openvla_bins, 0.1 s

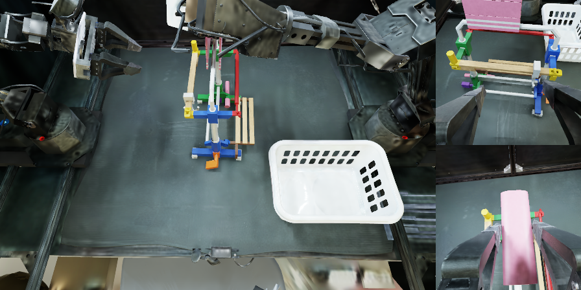R -6 -250 522, 1 -42 91, 100 6 1, 31. L -172 -183 548, 93 7 36, 14 84 -53, 59. Camera 674, -2 -50 -87

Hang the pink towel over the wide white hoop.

128 132 135 127 130 126 0 128 128 128 128 128 128 255
